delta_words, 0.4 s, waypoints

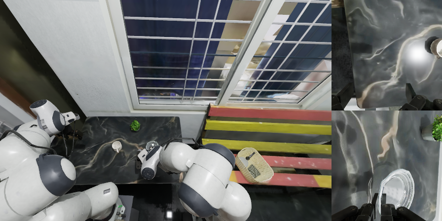R -80 1014 411, -3 76 64, 0 -64 76, 9. L -591 835 428, 1 100 0, 100 -1 -3, 87. Camera 1081, 2 77 64, 100 -3 0

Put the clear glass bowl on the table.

R left 112 up 3 away 15 tipaway 1 ccw 26 tipright 1 close 9 L right 0 tipaway 0 open 1
